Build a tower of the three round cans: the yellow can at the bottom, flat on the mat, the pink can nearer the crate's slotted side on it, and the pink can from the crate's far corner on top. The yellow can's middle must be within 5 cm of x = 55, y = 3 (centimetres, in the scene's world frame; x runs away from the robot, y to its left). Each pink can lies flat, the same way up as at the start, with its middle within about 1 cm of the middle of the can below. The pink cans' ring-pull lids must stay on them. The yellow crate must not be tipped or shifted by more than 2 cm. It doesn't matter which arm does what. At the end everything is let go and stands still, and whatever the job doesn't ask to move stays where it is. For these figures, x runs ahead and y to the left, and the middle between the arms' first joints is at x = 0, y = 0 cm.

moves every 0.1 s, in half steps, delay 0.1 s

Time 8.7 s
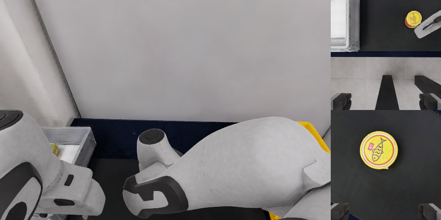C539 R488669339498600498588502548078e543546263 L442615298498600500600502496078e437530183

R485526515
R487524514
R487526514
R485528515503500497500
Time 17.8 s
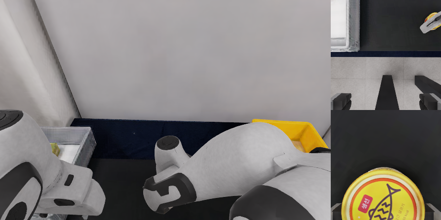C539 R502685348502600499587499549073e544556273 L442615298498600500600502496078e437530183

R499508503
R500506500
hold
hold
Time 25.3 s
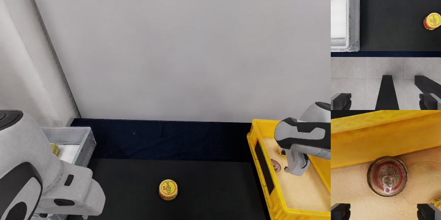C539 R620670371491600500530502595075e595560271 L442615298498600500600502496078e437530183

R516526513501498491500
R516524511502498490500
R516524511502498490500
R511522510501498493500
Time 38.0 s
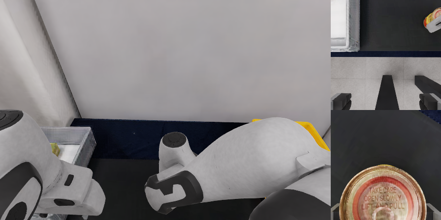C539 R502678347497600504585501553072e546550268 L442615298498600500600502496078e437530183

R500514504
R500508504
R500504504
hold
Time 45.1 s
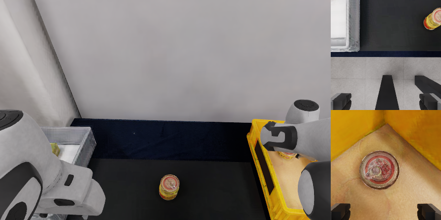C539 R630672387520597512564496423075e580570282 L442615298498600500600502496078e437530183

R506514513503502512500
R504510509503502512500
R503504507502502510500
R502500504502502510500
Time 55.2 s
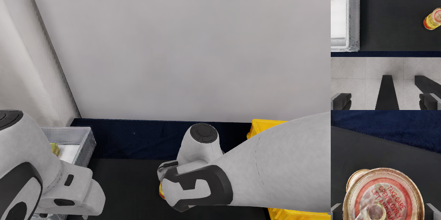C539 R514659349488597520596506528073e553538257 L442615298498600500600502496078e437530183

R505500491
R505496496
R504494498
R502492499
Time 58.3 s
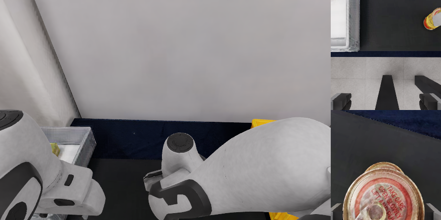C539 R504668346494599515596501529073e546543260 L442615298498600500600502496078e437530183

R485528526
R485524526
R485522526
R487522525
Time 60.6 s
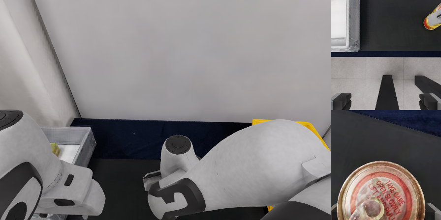C539 R503673348494599515596502529075e545547264 L442615298498600500600502496078e437530183

R497490503
R497490503
R497490503
R497490503
R499480492
R505470481
R507460471
R513452460
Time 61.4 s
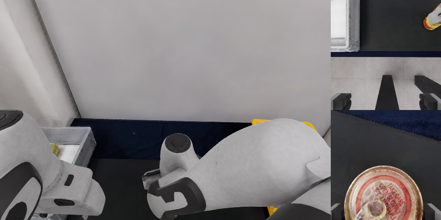C539 R502670349493598517596502529075e545545263 L442615298498600500600502496078e437530183

R519420448
R522392440
R525382432
R527384425
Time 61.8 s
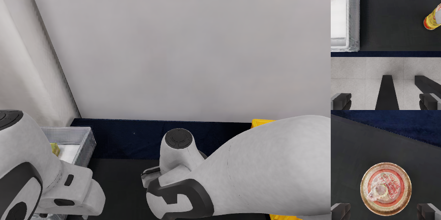C539 R503657345494598518596501529075e548538254 L442615298498600500600502496078e437530183

R524424435
R520462450
R514494468
R511510480
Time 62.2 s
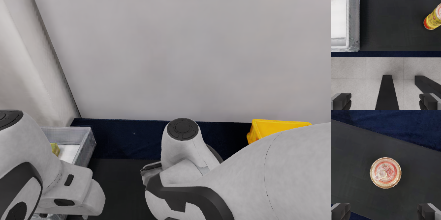C539 R504646339494598518596500528075e551532244 L442615298498600500600502496078e437530183

R507514486494500502500
R505508491
R501504497
hold
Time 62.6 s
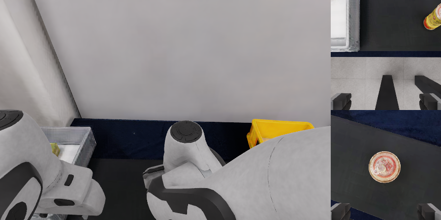C539 R506648337494598516596501528075e552531243 L442615298498600500600502496078e437530183

hold
hold
hold
hold
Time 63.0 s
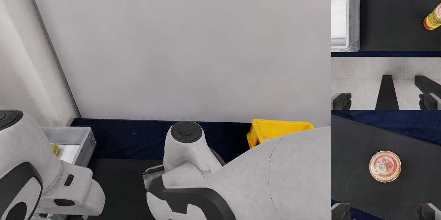C539 R506648337493599516596502528075e552531243 L442615298498600500600502496078e437530183

hold
hold
hold
hold
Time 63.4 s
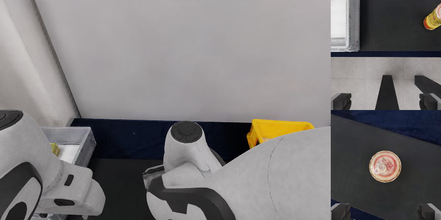C539 R506648337493599516596502528075e552531243 L442615298498600500600502496078e437530183

hold
hold
hold
hold
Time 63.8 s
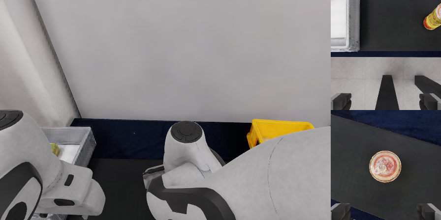C539 R506648337493599516596502528075e552531243 L442615298498600500600502496078e437530183

hold
hold
hold
hold
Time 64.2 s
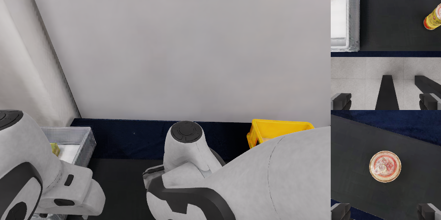C539 R506648337493599516596502528075e552531243 L442615298498600500600502496078e437530183

done
